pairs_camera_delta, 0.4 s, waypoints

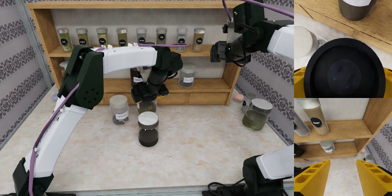R 283 -150 621, 8 -3 100, 100 4 -8, 58. L 2 0 717, -22 50 84, 90 -22 37, 85. Camera 530, 0 -82 -57

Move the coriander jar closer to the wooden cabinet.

R: position x=+0 y=-1 z=+0 rotation rx=-0.3 ry=-0.3 rz=-0.3 grip=+1 | L: position x=-6 y=-20 z=-10 rotation rx=+2.1 ry=-0.6 rz=-0.1 grip=-40
